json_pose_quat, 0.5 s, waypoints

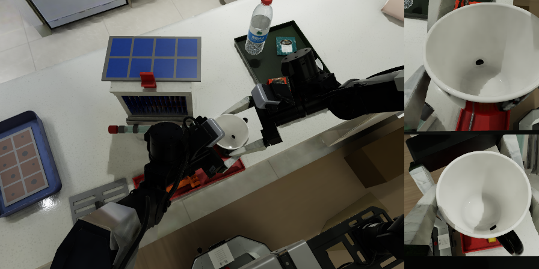R 345 -102 193, 17 89 -42, 97 -22 -6, 88. L 347 -86 170, 19 -90 -40, -98 -20 -2, 98. Camera 174 48 717, 34 -16 -93, -42 -91 0
{"right": {"position": [0.345, -0.102, 0.193], "rotation": [0.358, -0.668, -0.512, -0.404], "gripper": 0.088}, "left": {"position": [0.347, -0.086, 0.170], "rotation": [0.341, 0.646, -0.532, 0.428], "gripper": 0.098}}

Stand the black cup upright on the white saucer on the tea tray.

{"right": {"position": [0.346, -0.100, 0.198], "rotation": [0.357, -0.657, -0.519, -0.414], "gripper": 0.060}, "left": {"position": [0.343, -0.074, 0.171], "rotation": [0.339, 0.652, -0.532, 0.422], "gripper": 0.099}}
